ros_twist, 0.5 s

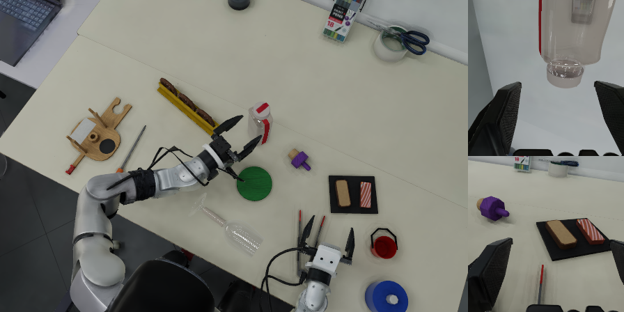R 319 -198 68, 99 10 -12, 12 -99 10, 82. L 422 66 144, 92 -39 6, 39 92 -5, 59. Camera 106 -58 940, 29 14 -95, 45 -89 0

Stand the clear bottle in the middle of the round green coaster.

right_twist: {linear: {x: 0.000, y: 0.000, z: 0.000}, angular: {x: 0.00, y: 0.00, z: 0.00}}
right_gripper: {position: 0.082}
left_twist: {linear: {x: 0.001, y: 0.001, z: 0.000}, angular: {x: 0.01, y: 0.00, z: 0.00}}
left_gripper: {position: 0.058}
